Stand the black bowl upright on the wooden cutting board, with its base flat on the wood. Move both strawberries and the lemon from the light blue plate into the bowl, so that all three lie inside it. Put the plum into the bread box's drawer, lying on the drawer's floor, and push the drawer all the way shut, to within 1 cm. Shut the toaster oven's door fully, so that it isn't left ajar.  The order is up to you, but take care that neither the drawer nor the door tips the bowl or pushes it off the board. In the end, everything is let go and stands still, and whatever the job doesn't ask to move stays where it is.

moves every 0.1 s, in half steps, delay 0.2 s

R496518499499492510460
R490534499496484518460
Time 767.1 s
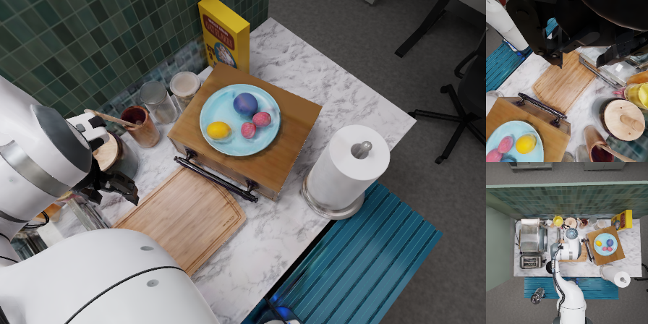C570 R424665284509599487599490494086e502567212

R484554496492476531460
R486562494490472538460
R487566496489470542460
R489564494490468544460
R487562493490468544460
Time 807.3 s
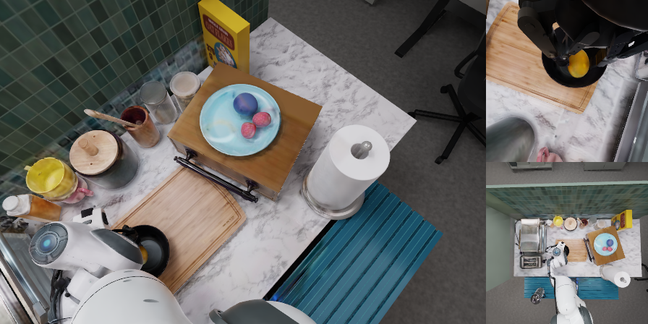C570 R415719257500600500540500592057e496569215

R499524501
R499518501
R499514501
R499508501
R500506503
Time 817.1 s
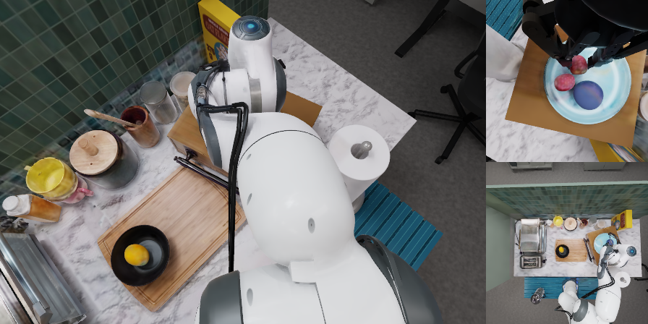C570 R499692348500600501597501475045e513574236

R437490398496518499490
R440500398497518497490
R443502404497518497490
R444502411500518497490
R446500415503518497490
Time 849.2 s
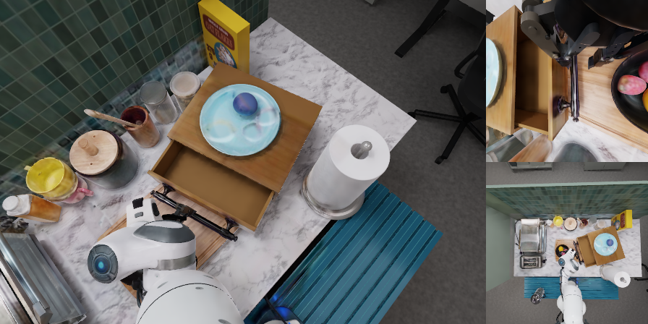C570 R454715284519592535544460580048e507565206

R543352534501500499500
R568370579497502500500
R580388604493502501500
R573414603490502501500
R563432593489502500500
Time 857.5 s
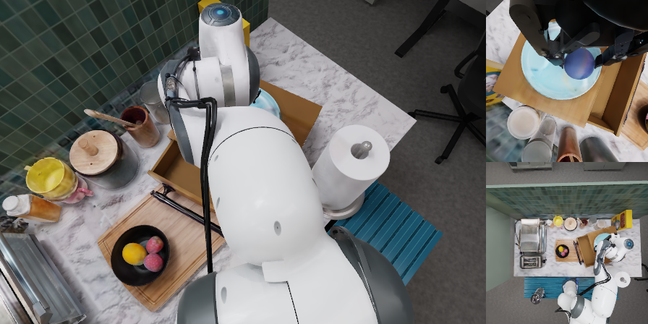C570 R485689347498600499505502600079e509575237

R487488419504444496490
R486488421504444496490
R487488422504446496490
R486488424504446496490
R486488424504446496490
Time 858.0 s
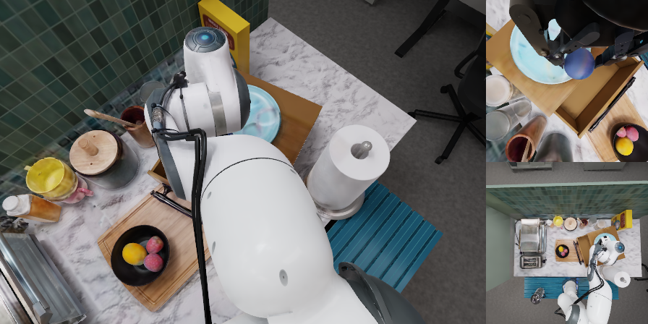C570 R479689333498600498471501596079e510570227

R486488427506446497490
R486488427506446497490
R487490428506444497490
R487492431506444497490
R491508441506454497490
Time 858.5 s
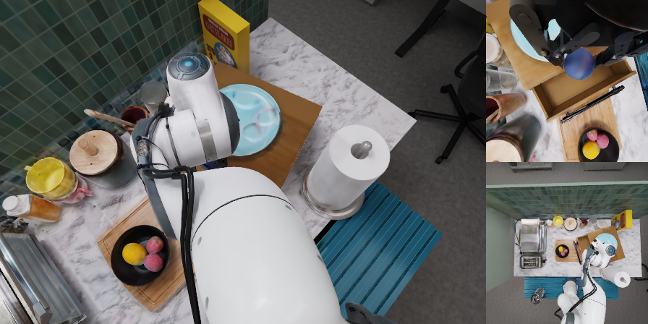C570 R473690320499600498441501581079e511567218

R494524449506462497490
R500548466506476497490
R504566482506486497490
R507578493504492496490
R507586501503494497490
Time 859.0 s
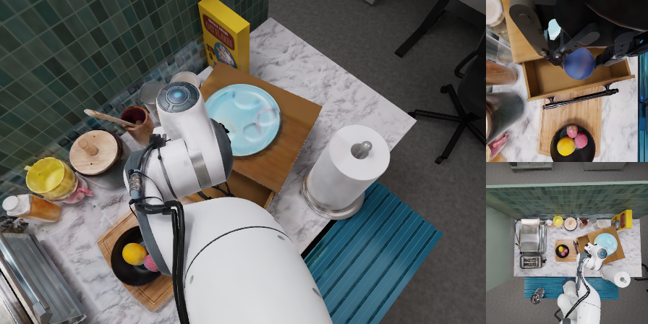C570 R470695310499600498423500564079e512566213

R506590508
R504590510
R503566511
R503556511
R503546514
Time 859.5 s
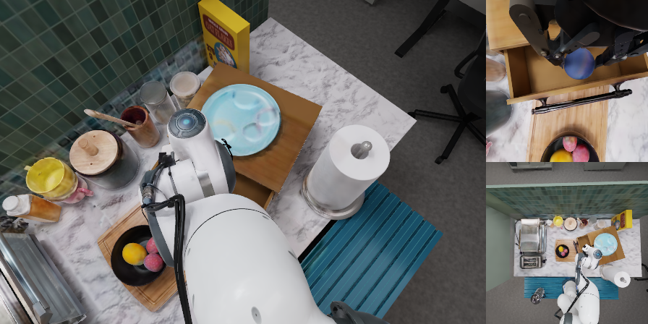C570 R471711308499600499422500563079e509567219

R503540514
R503536511
R503526511
R503522511
R503518511
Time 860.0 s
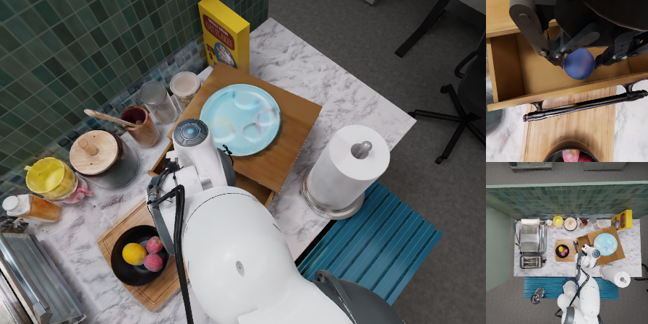C570 R471720308499600499422500563079e507570225

R503518511
R503518511
R504520510
R504518510
R504512510
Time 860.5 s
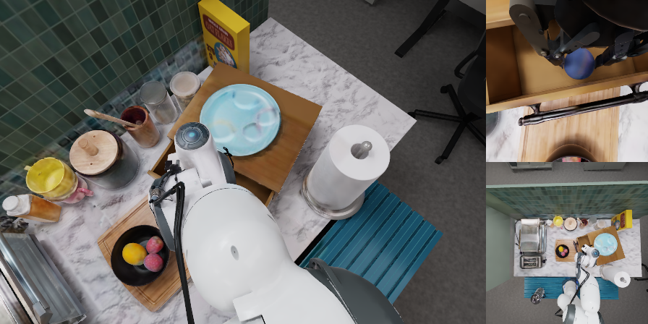C570 R470724308499600499422500563079e506571228

R503506511
R503502511
R503500511
R503500511
R503500511
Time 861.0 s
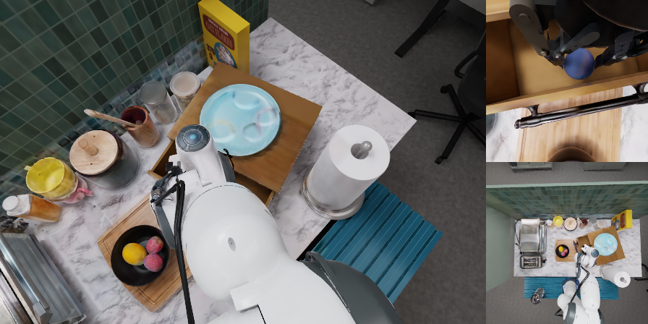C570 R470726308499600499422500563079e505572229

R504500510
R503500508
R500500506
R499500504
R497500503
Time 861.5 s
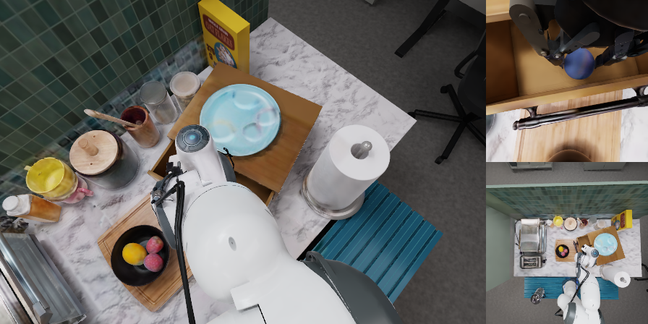C570 R471726309500600500421500561079e505572229

hold
hold
hold
hold
hold
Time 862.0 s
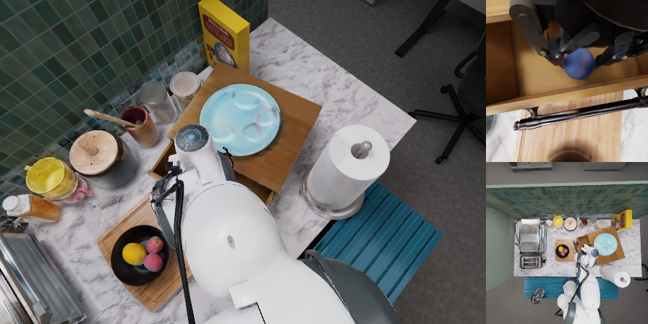C570 R471726309500600500421500561079e505572229

R500498500500502500514
R500498500500502500508
R500496500500502500508
R499496499
R500470497
R500446497
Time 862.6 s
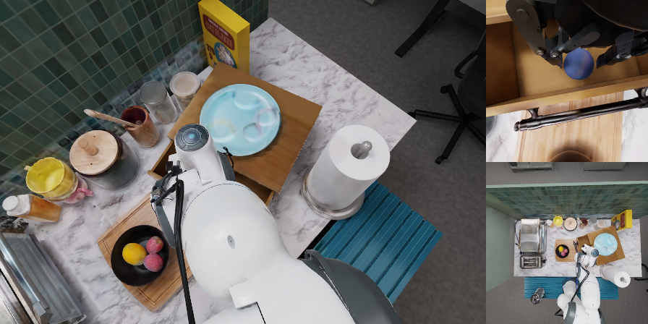C570 R471726310500600500421500561086e505572229

R501402496
R504364487
R503340477
R500332469
R490370442499496499500
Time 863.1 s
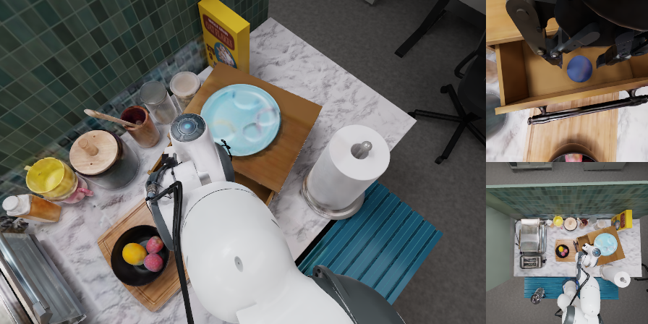C570 R470715312500600501421499561086e507570224

R477412418496492499500
R467458400496490499500
R464488388496488499500
R464502386496488499500
R467502386497488500500
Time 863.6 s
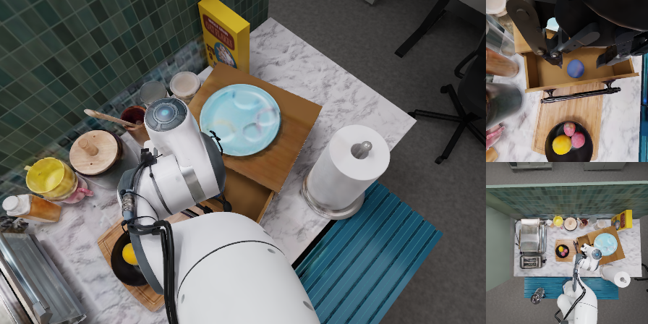C570 R465696305500600502419499558086e512565209

R467500391499490501500
R466498393499490501500
R464506397500490503500
R464518400500490503500
R474542418500494506500
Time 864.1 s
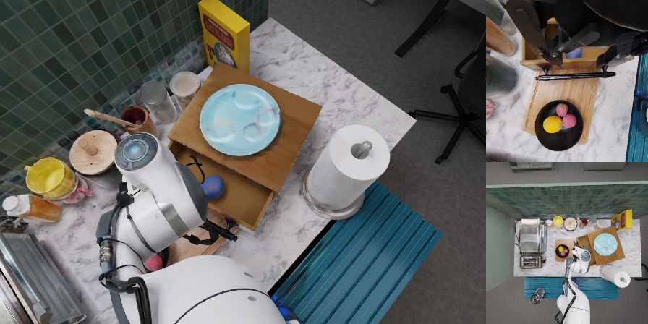C570 R457697288502600500414502551086e513564202

R483564435
R494580458
R500592475
R503596489
R504598499
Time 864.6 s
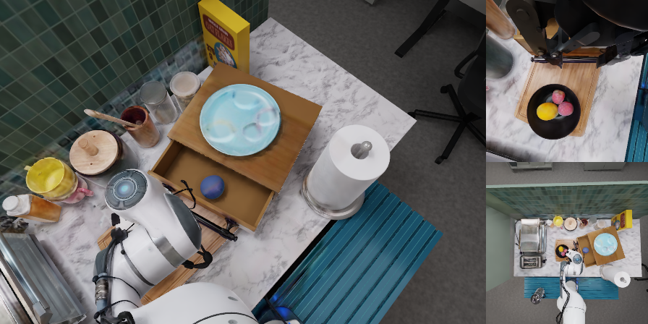C570 R453706277501600501411501546086e513564200

R514574523
R526550542
R537526565
R543508579
R547502589
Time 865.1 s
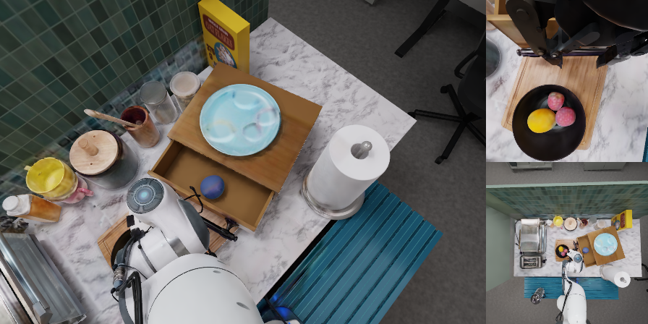C570 R454720279500600500412500548086e507566210

R553502595
R553500597
R553500595
R540500571
R536500561
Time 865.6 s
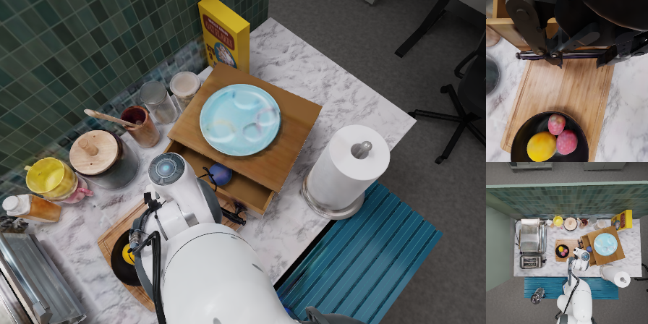C570 R462720293499600501413499549086e507567217

R531500554497494497500
R530500547497494497500
R530500544
R527500538
R526498534
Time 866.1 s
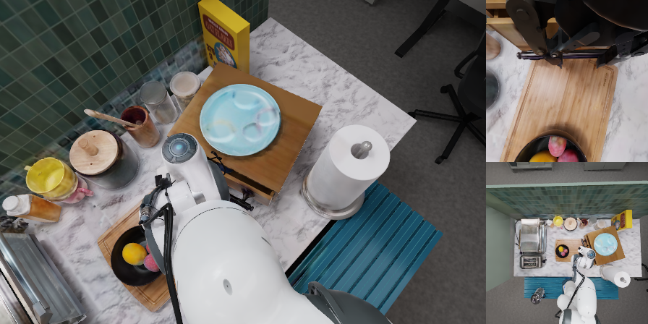C570 R467720303500600501413499549086e506569222

R521498524
R521498521
R520498520
R521498521
R521498521
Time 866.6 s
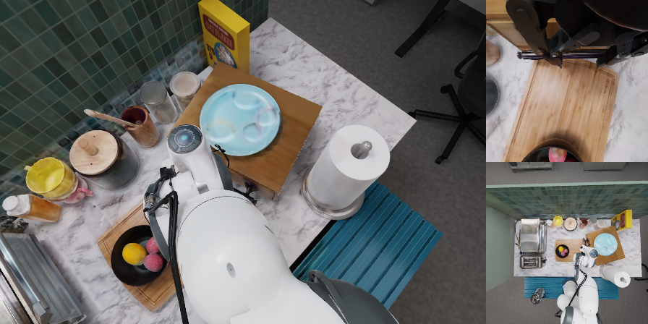C570 R469721308500600502412499548086e506570225

R518498518
R517498514
R516498513
R516498513
R516498513
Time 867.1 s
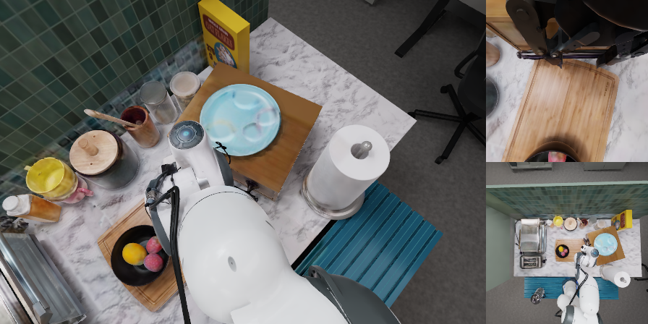C570 R470721310500600501412500548086e506570225

R516498513
R516498513
R516498513
R516498513
R507492496
R498488479
R489468460
R479448442
R477412432
R480380427
R488366429
R494364432
